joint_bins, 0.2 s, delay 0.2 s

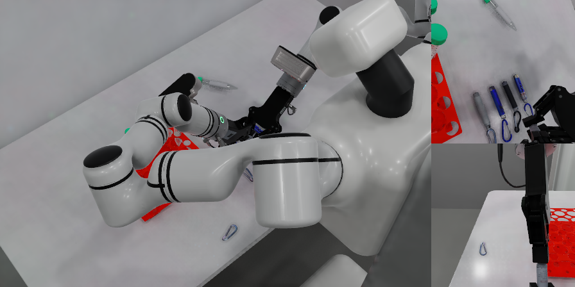R joints 26 96 -121 -60 112 62 -101, 291 -42 97, 0 81 -58, 100 -1 0, 12. L joints -51 -84 -32 -88 85 -38 -27, 291 -16 132, 0 -62 -78, -35 -73 58, 3. Camera -217 565 1118, 43 -42 -80, -70 -72 0

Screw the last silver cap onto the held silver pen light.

128 128 128 130 128 129 127 0 129 126 125 130 131 124 208 0
